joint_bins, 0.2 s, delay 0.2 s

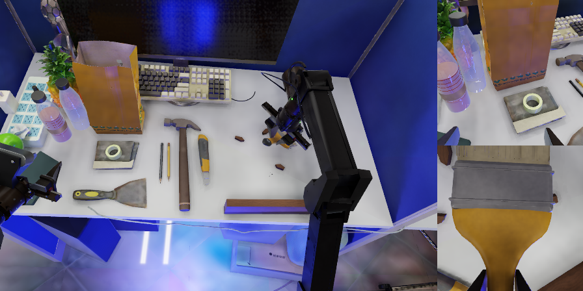R joints 0 131 133 -90 -5 54, 443 -277 125, 1 9 -100, -80 -60 -6, 21. L joints 16 57 35 -2 33 14, 335 299 201, 88 -33 -34, -35 -94 0, 61. Camera 0 -5 846, 50 -12 -86, -7 -99 10

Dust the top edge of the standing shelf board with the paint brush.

119 134 132 137 135 67 0 128 128 128 128 128 128 177
